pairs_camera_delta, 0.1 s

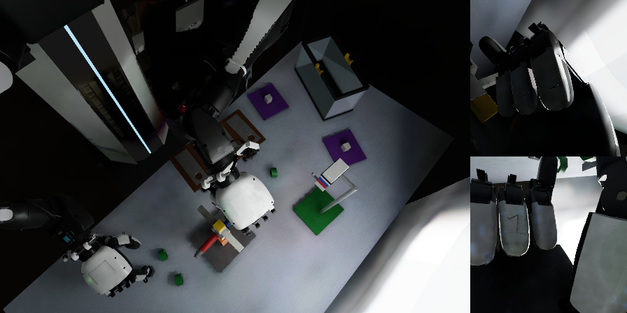R -249 264 781, 70 -8 71, -43 -85 32, 48, tips 39 104 69, 40 32 75, 23 74 8, 39 72 -5, 53 72 -17. L -2 127 670, -35 64 69, 70 67 -26, 40, tips 30 -104 73, 31 -40 76, 19 -74 9, 32 -73 -5, 47 -73 -20. Camera 857, 0 -36 -93

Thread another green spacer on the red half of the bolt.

R: position x=+1 y=-2 z=+2 rotation rx=+0.0 ry=+0.1 rz=+0.0 grip=-1 thumb thumb_x=+0 thumb_y=-1 thumb_z=+0 index index_x=+0 index_y=+1 index_z=+0 | L: position x=+19 y=-25 z=-5 rotation rx=-2.3 ry=-2.1 rz=-0.4 grip=+9 thumb thumb_x=+0 thumb_y=+0 thumb_z=+0 index index_x=+0 index_y=+0 index_z=+0
